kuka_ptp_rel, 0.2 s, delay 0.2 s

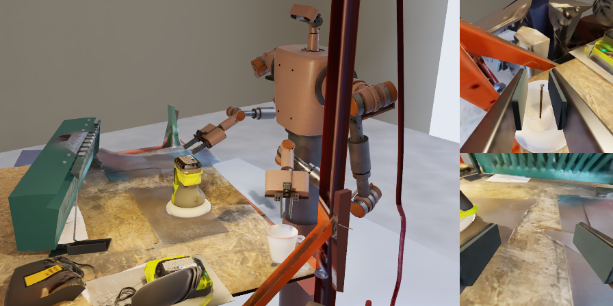R joints 67 -63 -84 -121 29 31 -1, 384 -381 133, 90 16 -41, 18 -98 0, 72. L joints -76 -92 152 -122 87 126 -77, 286 397 161, 39 78 -49, 90 -44 0, 20. Camera 945 1675 888, -32 -88 -34, -94 34 0

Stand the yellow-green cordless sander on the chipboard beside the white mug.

R: PTP_REL {A1 15.34, A2 6.66, A3 -9.35, A4 5.32, A5 16.98, A6 7.03, A7 -9.14}
R: GRIP(59.8)
L: GRIP(19.7)
